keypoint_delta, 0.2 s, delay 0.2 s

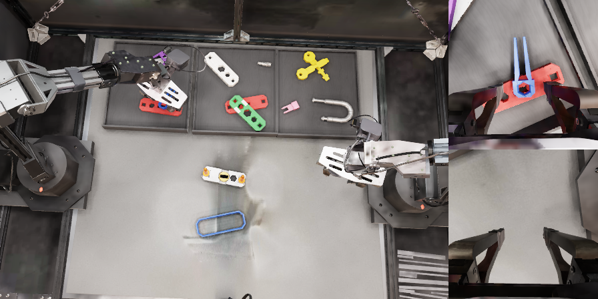R 287 959 163, 0 100 -1, 93 0 -36, 49. L -169 1033 381, -1 100 0, 84 1 -54, 50. Camera 1061, 0 97 23, 100 0 0

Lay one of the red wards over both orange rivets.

R500500500496500502504500498 L499501500466500522534500478
